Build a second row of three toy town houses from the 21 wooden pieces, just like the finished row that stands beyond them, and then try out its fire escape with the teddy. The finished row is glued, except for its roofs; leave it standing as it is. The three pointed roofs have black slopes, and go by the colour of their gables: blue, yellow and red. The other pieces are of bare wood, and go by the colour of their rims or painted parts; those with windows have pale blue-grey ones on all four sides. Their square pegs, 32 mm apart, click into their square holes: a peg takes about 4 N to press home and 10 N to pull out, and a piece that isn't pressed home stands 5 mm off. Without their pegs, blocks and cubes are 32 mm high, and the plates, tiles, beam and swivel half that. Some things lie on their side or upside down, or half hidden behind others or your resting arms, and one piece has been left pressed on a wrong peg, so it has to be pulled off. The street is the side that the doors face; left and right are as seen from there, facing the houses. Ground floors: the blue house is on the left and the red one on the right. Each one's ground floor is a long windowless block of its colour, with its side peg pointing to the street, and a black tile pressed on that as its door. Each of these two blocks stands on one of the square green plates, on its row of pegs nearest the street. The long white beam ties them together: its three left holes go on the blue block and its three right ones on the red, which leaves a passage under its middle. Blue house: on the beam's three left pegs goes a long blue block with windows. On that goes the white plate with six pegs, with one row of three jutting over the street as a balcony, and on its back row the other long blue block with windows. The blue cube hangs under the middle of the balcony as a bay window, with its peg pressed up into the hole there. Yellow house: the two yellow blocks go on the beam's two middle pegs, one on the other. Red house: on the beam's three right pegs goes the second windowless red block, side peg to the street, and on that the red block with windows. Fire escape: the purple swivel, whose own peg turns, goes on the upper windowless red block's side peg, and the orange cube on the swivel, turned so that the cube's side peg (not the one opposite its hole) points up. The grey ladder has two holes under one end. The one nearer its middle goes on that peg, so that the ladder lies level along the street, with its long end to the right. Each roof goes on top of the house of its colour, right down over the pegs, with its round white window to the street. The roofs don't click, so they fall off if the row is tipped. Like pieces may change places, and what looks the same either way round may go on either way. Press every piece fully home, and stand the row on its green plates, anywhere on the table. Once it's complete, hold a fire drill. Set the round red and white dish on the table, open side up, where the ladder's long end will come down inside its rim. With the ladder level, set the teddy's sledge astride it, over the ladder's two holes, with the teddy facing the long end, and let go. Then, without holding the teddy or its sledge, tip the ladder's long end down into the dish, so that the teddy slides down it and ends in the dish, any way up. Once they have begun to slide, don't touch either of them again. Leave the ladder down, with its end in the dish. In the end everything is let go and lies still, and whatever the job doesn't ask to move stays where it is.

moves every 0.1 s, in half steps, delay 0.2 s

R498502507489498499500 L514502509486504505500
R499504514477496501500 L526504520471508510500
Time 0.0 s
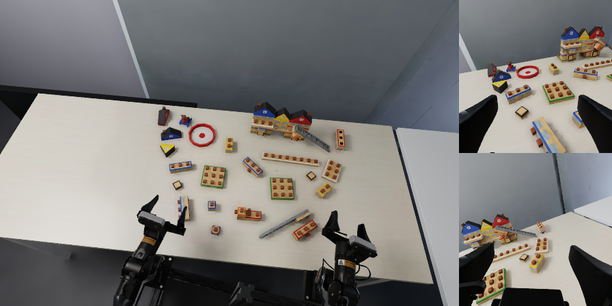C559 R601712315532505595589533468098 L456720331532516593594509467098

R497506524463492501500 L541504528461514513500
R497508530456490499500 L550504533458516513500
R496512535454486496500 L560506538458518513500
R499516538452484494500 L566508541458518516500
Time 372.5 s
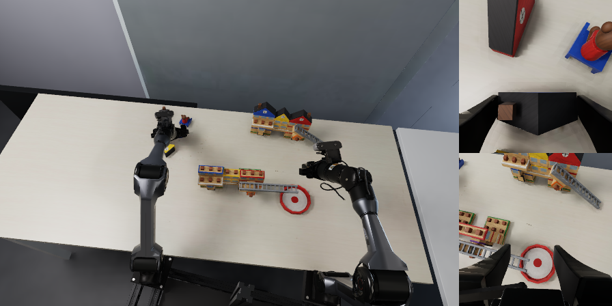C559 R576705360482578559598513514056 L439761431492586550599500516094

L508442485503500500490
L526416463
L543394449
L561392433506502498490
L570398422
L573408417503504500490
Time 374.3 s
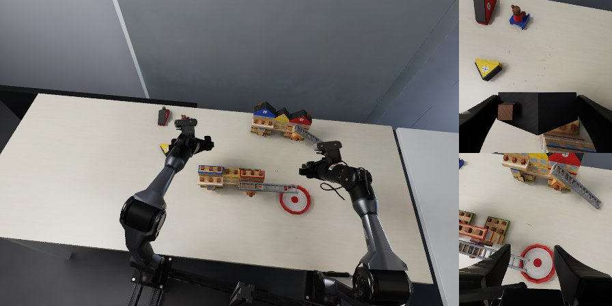C559 R576705360482578559598513514056 L472722389500585553600496507094

L550466429503510500490
L548478434501510501490
L541488440500510503490
L531494451500508503490
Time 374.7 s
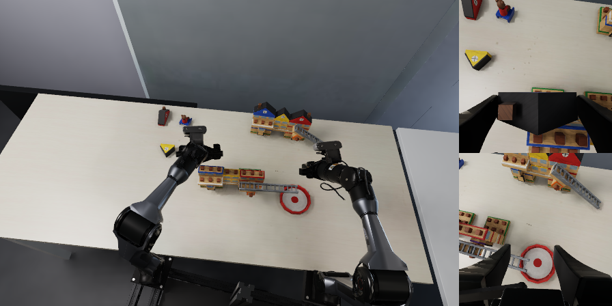C559 R576705360482578559598513514056 L480719379503585553600496501094

L525496459500506503490
L519494467501506504490
L511500479
L505506488501502504490
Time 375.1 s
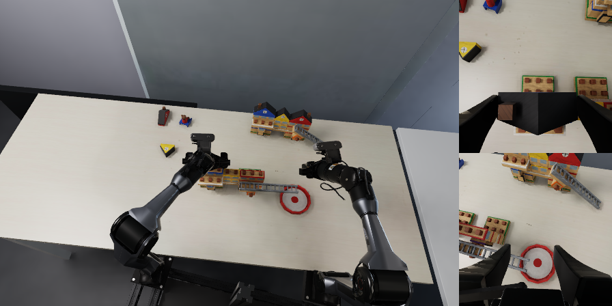C559 R576705360482578559598513514056 L486719372505586551600496496094

L499508493
L500510494500500503490
L502510496
L503512497
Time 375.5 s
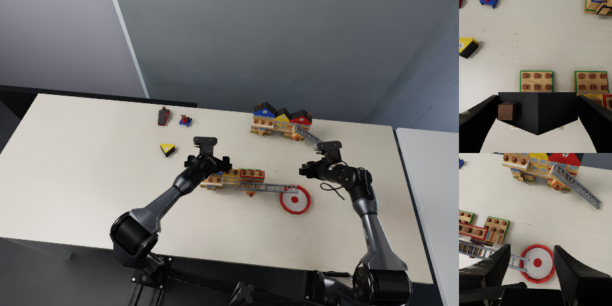C559 R576705360482578559598513514056 L487721369504587550600498495094

L504510499503502503490
L504506502
L503500503
L503498503
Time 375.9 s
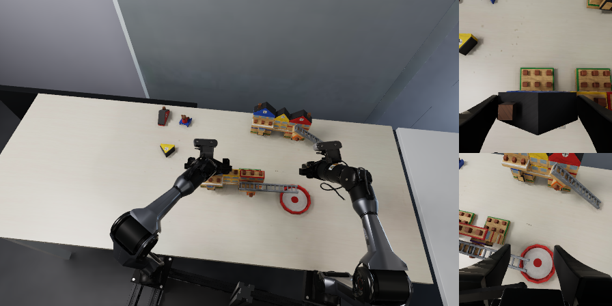C559 R576705360482578559598513514056 L488723368504587549600499495094

L503498503
L503498503
hold
hold
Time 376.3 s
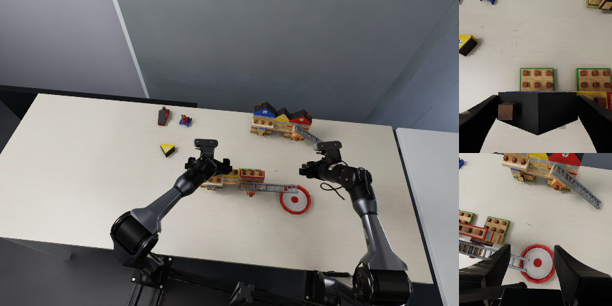C559 R576705360482578559598513514056 L488723369503587550600499495094

hold
hold
hold
L500504497
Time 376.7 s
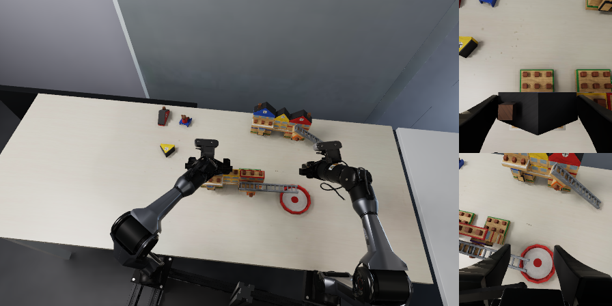C559 R576705360482578559598513514056 L488723369503586550600500494094

L500506494
L499510496
L500512497
L499508499
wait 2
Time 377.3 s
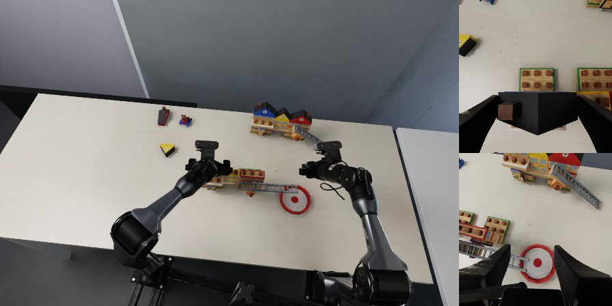C559 R576705360482578559598513514056 L488725368503586550600500494094

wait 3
L497500497
L499502496
L499502496
L497502497
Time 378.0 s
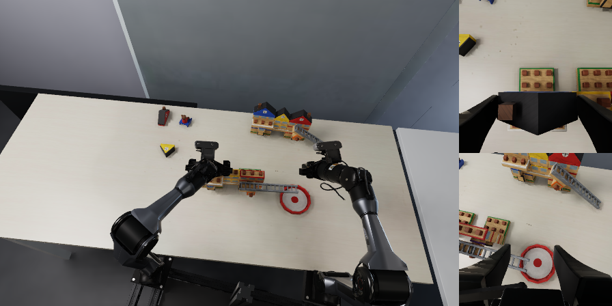C559 R576705360482578559598513514056 L488725368503586550600500494094

L496500498
L496502498
L496504496
L497506497
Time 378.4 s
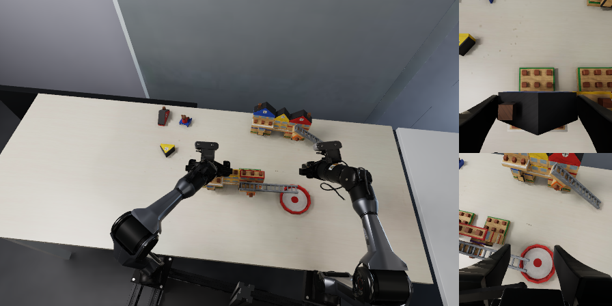C559 R576705360482578559598513514056 L488726368503586551600500494094

L499508499
L499512499
L500514500
L499514499
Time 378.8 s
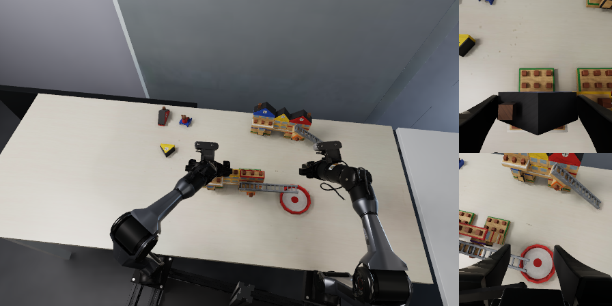C559 R576705360482578559598513514056 L488725368504586551600499494094

L499514499
L499514499
L499514499
L499514499
L499514499
L500514500
L500512500
L500512500
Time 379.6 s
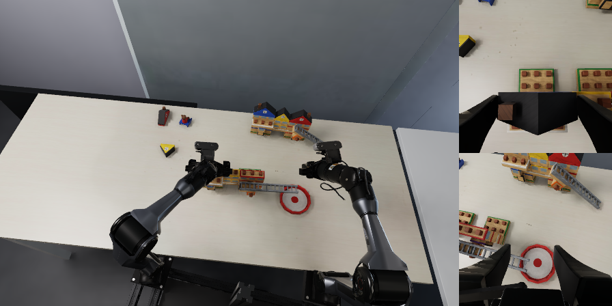C559 R576705360482578559598513514056 L488725368504585552600499494094

L501512499
L501512499
L501512499
L500512500
L499512499
L499506499
L500500500
L500502500496500501514
L501502499
L500490494
L501468492
L499448487
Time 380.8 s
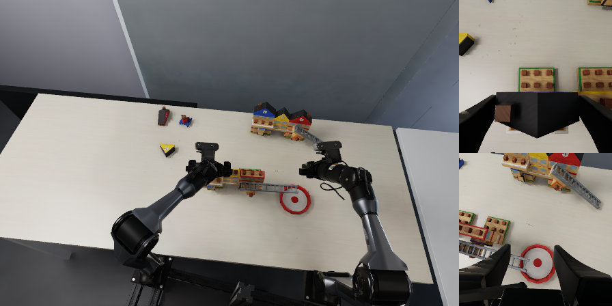C559 R576705360482578559598513514056 L488727368503586550600500494097

L500430484
L498412480
L497400476
L498394510515496492500
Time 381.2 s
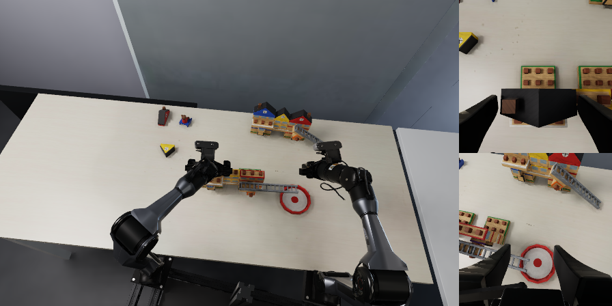C559 R576705360482578559598513514056 L487721367502587549600501495097

L497394545523494487500
L486414569532492488500
L468434582534492494500
L462452581536492498500
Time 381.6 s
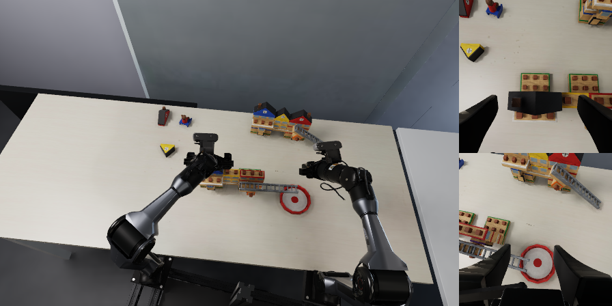C559 R576705360482578559598513514056 L488708371505583556600496497097

L455468579534494502500
L448482578532496503500
L443492574529496506500
L440502571528498507500
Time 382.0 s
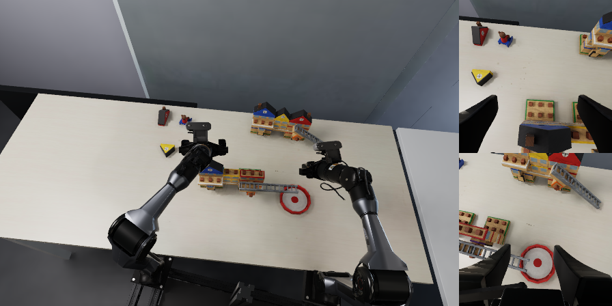C559 R576705360482578559598513514056 L482706383503572569600496500097

L439508567525500507500
L438510563524500509500
L440516559519502507489
L439520554518504508489
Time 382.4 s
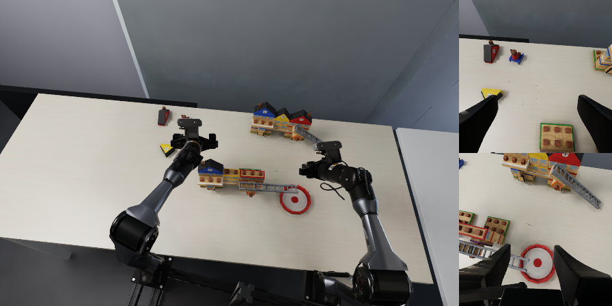C559 R576705360482578559598513514056 L472711394500564577600501500097

L439522552517504507494
L439526549514506507500
L439528546511506504500
L439530543510506502500
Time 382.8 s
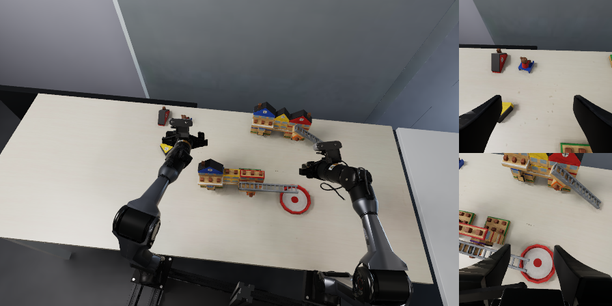C559 R576705360482578559598513514056 L463717401499559581600504498087

L440534537508506503500
L441538533505508503500
L443540532505508503500
L445544525503506500500
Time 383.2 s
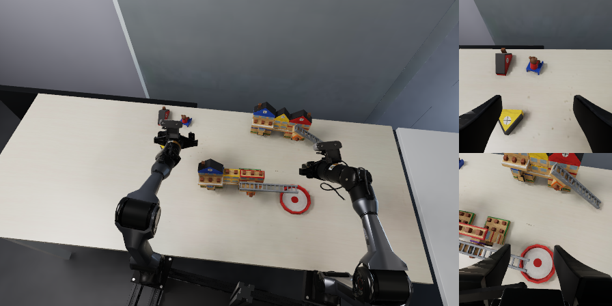C559 R576705360482578559598513514056 L453728408502557582600504495087

L445548519501506499500
L447550515
L462526512
L470520505501502501500
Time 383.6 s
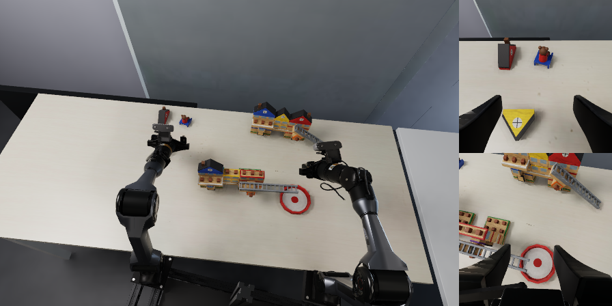C559 R576705360482578559598513514056 L444739410506559581600502492087

L474518501499500499500
L472522498497498497500
L475520498497500500500
L477514501500498500500
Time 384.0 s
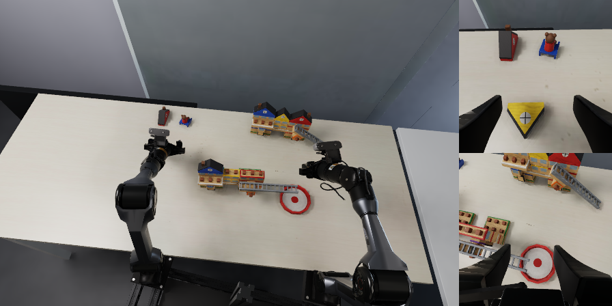C559 R576705360482578559598513514056 L441745409507560579600501491087

L481502503500498500500
L486498502
L486496502
L487498501501498501500
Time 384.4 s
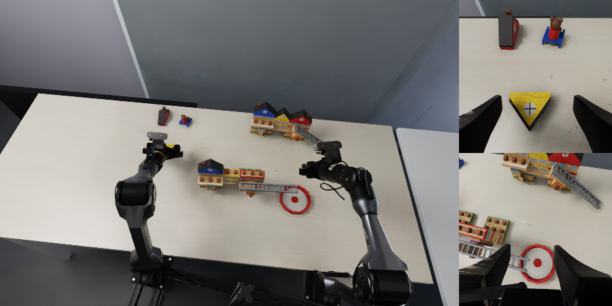C559 R576705360482578559598513514056 L439750408508563577600499491087

L486498502
L486498502500498500500
L486494505
L487490506
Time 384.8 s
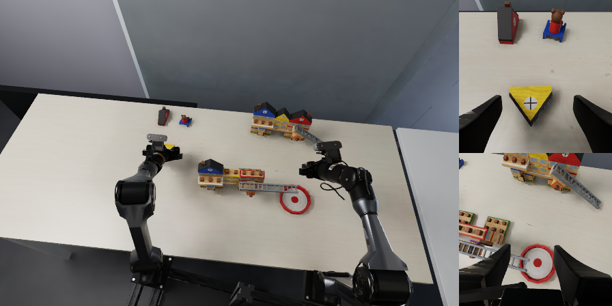C559 R576705360482578559598513514056 L438753406508565576600499491087

L491486508
L491484508
L491484508
L491484508
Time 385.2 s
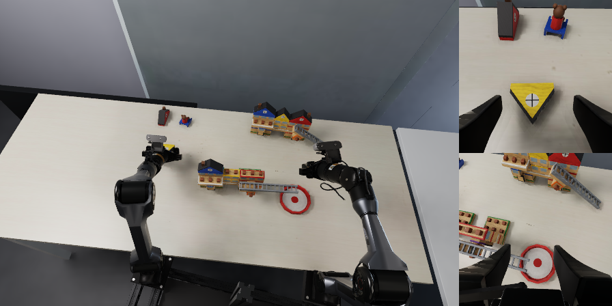C559 R576705360482578559598513514056 L438754406508565575600498491087

L492484509
L494484508
L497486508
L498490504
L500492503
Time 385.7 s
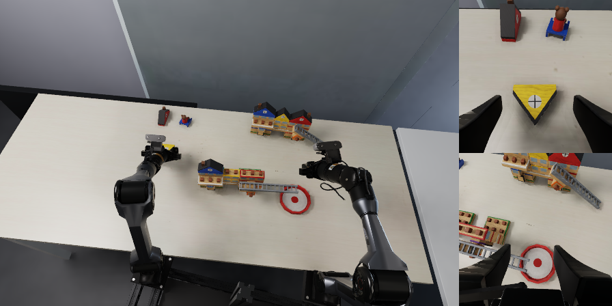C559 R576705360482578559598513514056 L437753406508565576600498491087

L499494501
L499496501
hold
hold
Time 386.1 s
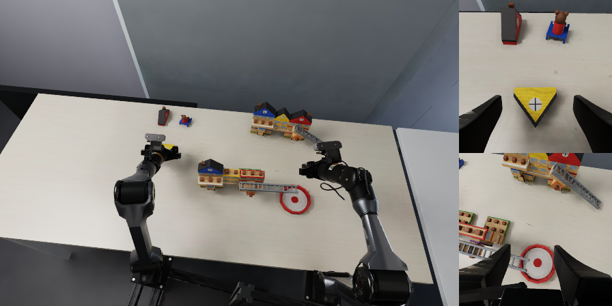C559 R576705360482578559598513514056 L437752407508564577600499491087

hold
L498516507499498501500
L499528514
L499538517499496501500
L502542514
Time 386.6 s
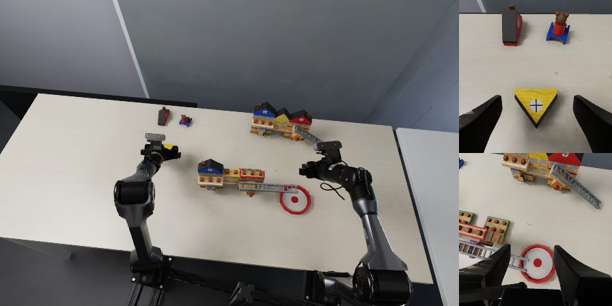C559 R576705360482578559598513514056 L436752408506563577600500492087

L506536513
L511530512
L512526511
L512524511
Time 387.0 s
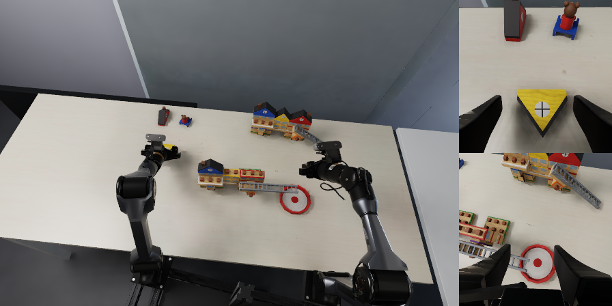C559 R576705360482578559598513514056 L435757410504565576600501494087

L512524511
L512522511
L512518508
L512512505
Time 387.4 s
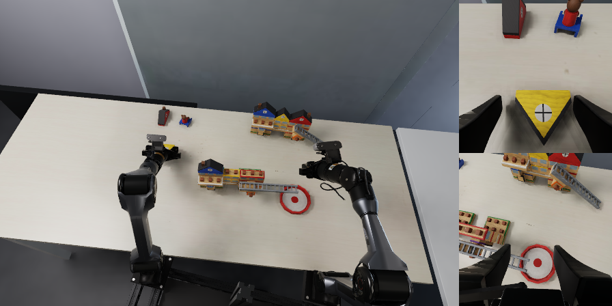C559 R576705360482578559598513514056 L435760411504565576600501494087

L513510502
L513508502
L513508502
L513508502
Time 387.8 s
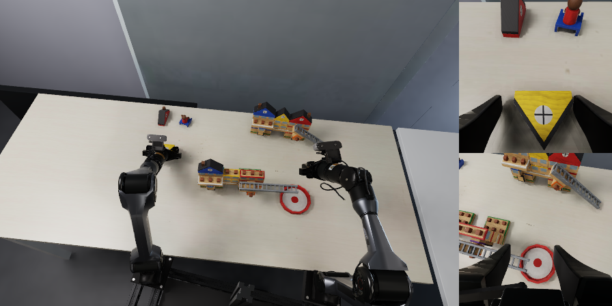C559 R576705360482578559598513514056 L435761411504565576600501494087

L510508502
L506504500
hold
hold
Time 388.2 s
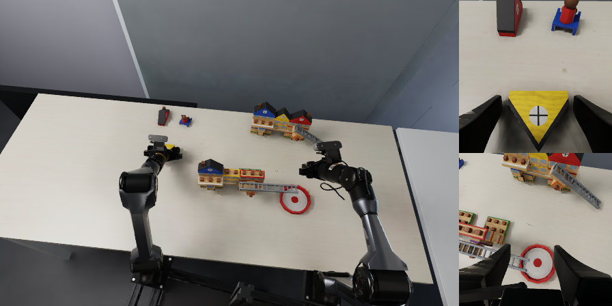C559 R576705360482578559598513514056 L437762412505565576600500493087

hold
L500500500500500500465
L500500500500500500465
L500500500500500500479
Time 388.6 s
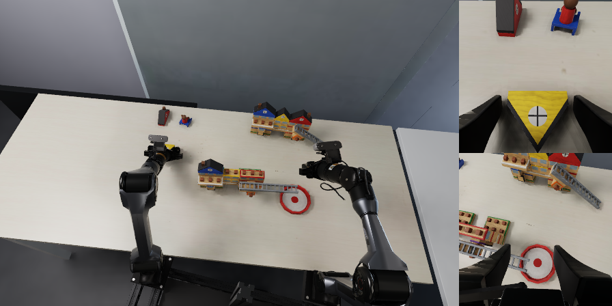C559 R576705360482578559598513514056 L437762412506564576600500493073

L500500500500500500490
L500460497507500502490
L500418494512502505490
L504380478518506514490
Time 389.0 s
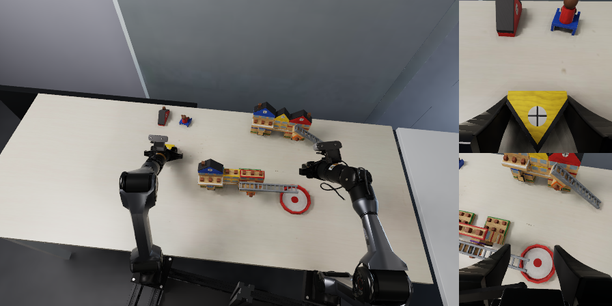C559 R576705360482578559598513514056 L437761412506564576600500493062

L508364464519508521490
L511380443511514533490
L514400429506518543490
L516430419498520549490
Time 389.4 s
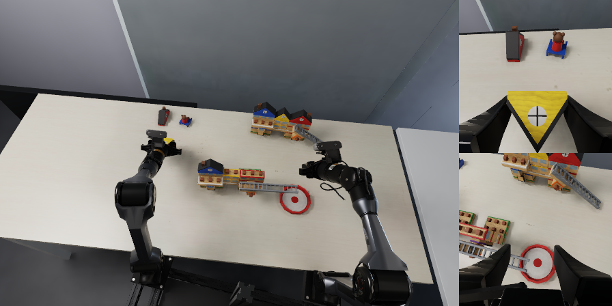C559 R576705360482578559598513514056 L438740408503555583599509490062

L518448417494520551490
L515466417491520550490
L513476419491520548490
L513486419489522547490
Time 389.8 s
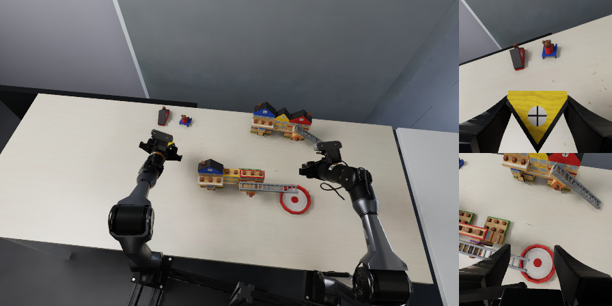C559 R576705360482578559598513514056 L441729396499556583591534478062

L512490420489522547490
L512496420489522547490
L512502423487524549490
L510506424487526546490
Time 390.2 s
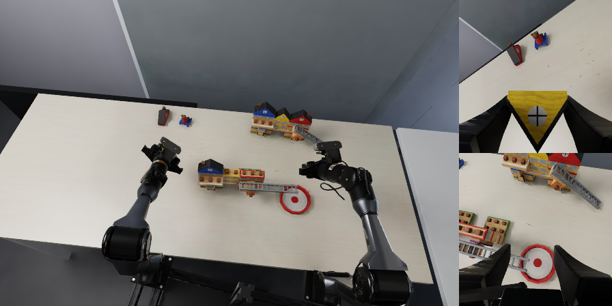C559 R576705360482578559598513514056 L444727385497559580579551466062

L509508425487526546490
L507512427487526546490
L509516428487524543490
L506518431487526543490
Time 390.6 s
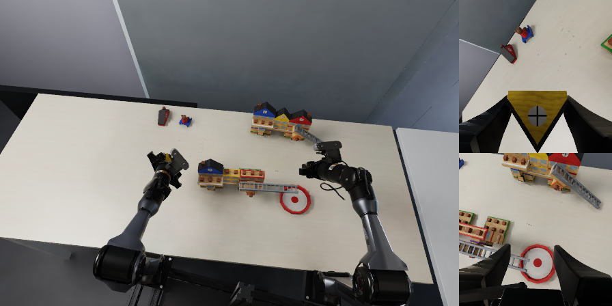C559 R576705360482578559598513514056 L448728372494564577555566449062

L506518431487528543490
L505520434487530543490
L504522435490530543490
L502524439490532543490
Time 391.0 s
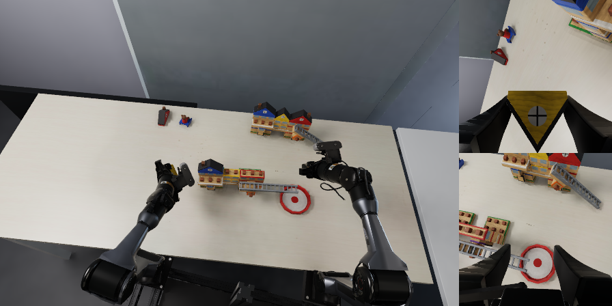C559 R576705360482578559598513514056 L451730361493567574531572437062

L499524442492532542490
L499524445490532541490
L500526446492532539490
L500528449492534539490
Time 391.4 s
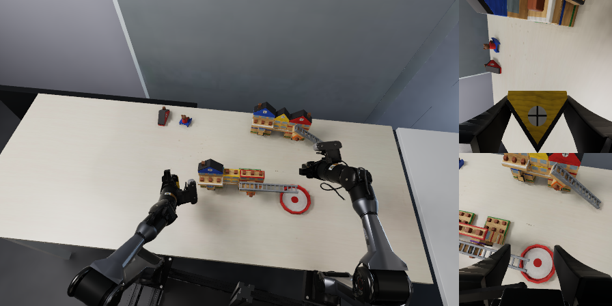C559 R576705360482578559598513514056 L453734353494570571506572431062

L497528452493534541490
L497528454495536539490
L496528456495536539490
L494528460496534538490
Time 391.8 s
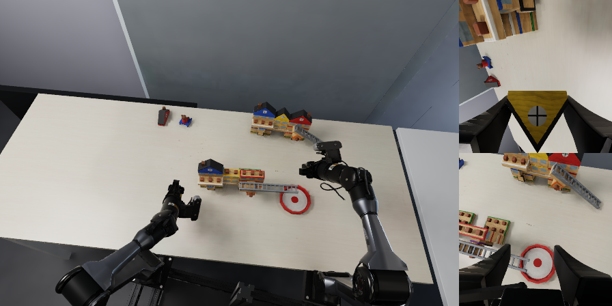C559 R576705360482578559598513514056 L456738344496572569478567429062

L494528463496534538490
L494530466496534538490
L493530468495534539490
L492530473496534541490
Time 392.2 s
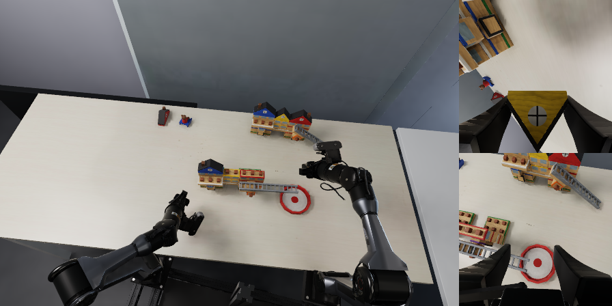C559 R576705360482578559598513514056 L458743337498574567451558434062

L492530475496534541490
L491532478496532544490
L488536481496530546490
L487536485494526548490
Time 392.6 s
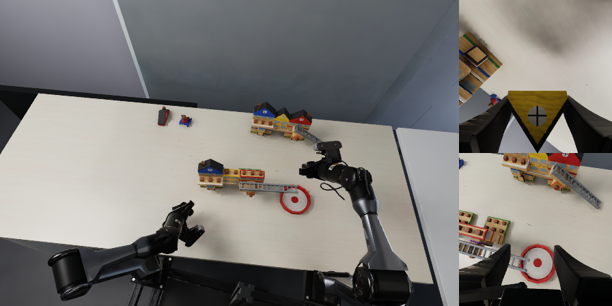C559 R576705360482578559598513514056 L460749331498577564427543446062

L485536486494524551490
L485536492494520551490
L486532496494516548490
L489522502498510537490
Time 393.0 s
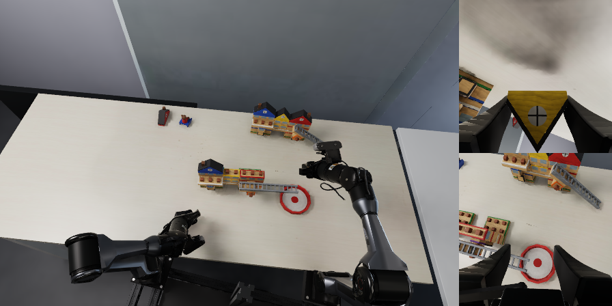C559 R576705360482578559598513514056 L459755328489579560413521456062

L491516505501506526490
L490512506503504519490
L491510508503502513490
L492510509504502510490
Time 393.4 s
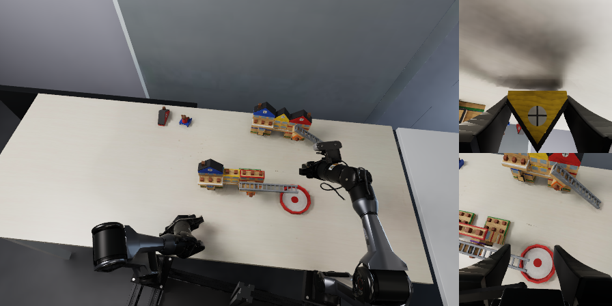C559 R576705360482578559598513514056 L459760327479579558408504460062

L494512508504502507490
L493514507504502507490
L491510505504500507490
L490506504502500506490
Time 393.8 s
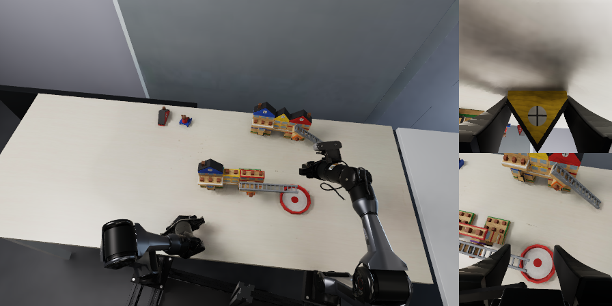C559 R576705360482578559598513514056 L459762327477578558408502461062

L491506502
L491506502
L491506502
L491506502
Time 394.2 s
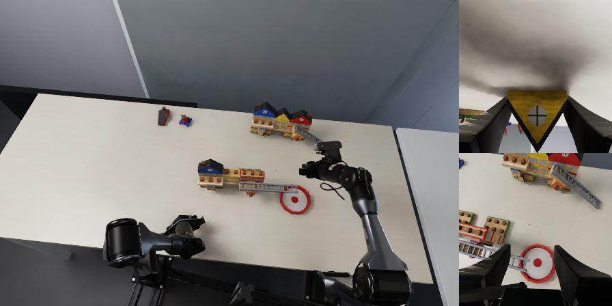C559 R576705360482578559598513514056 L459762328476577559408501461062

L491504502
L491504502
L490504501
L491506502
L491504502
L490504501
L490504501
L490504501
L486490499
L480476499501498504490
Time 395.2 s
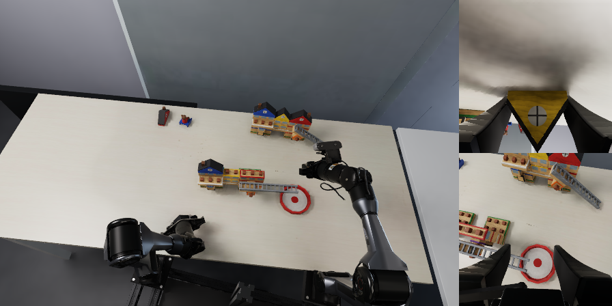C559 R576705360482578559598513514056 L459762328476577559408501461062

L483486499
L483496502502496506490
L484498503504496504490
L487502503504496504490
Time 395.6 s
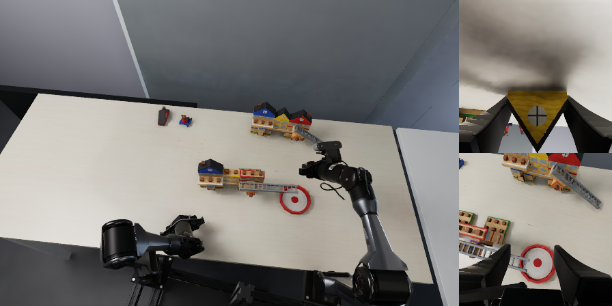C559 R576705360482578559598513514056 L458761327477578558407501462062

L490506504504498504490
L491508505
L493506504
L493504501
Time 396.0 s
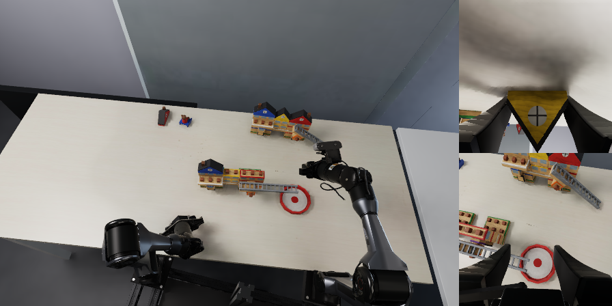C559 R576705360482578559598513514056 L457762327475577559408501460062

L493504498
L494504500
L493504498
L494504500
L494504500
L494504500
L494504500
L494504500
L494504500
L494504500
L494502500
L494502500500502503525
L494502500500502503525
